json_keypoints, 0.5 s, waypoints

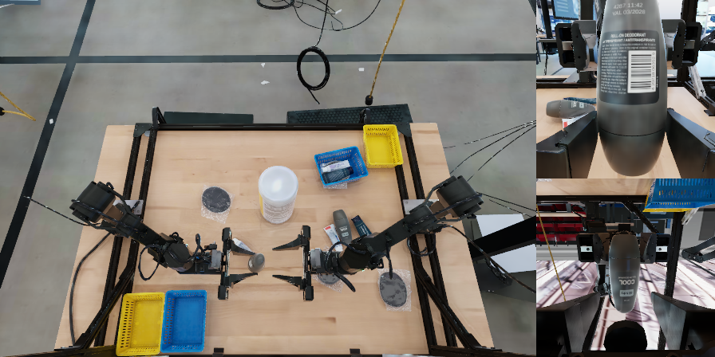R -144 -5 184, 1 100 0, -100 1 0, 61. L -142 54 149, -2 -100 0, -100 2 0, 44. Camera -280 15 1011, 41 0 -91, -1 -100 0
{"right": {"points": [-145.1, -124.9, 183.9, -103.4, -5.4, 183.9, -184.0, -4.4, 184.1]}, "left": {"points": [-139.4, 174.3, 148.6, -173.4, 55.0, 149.0, -109.8, 53.8, 148.9]}}

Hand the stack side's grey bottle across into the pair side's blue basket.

{"right": {"points": [-143.4, -84.5, 183.9, -101.8, 35.1, 184.0, -182.7, 35.9, 184.2]}, "left": {"points": [-139.3, 174.5, 148.5, -151.5, 54.7, 148.8, -131.5, 54.3, 148.7]}}
